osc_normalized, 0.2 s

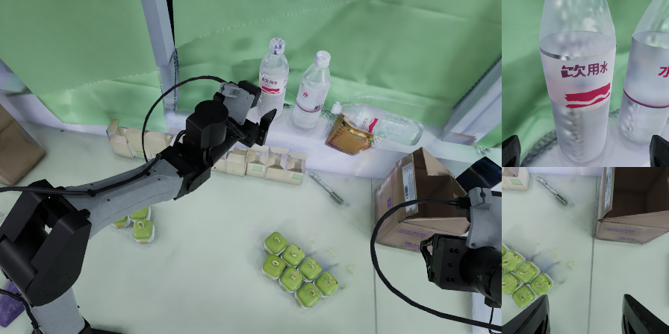R 214 -298 323, 55 3 -84, 7 -100 0, 49. L 505 33 254, 90 -41 -16, -42 -91 0, 85. Camera 11 -3 814, 51 3 -86, 15 -99 5

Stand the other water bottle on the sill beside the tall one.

[0.000, 0.000, 0.000, 0.000, 0.000, 0.000, -0.03, -0.002, 0.004, 0.018, -0.003, -0.002, 0.002, -0.74]
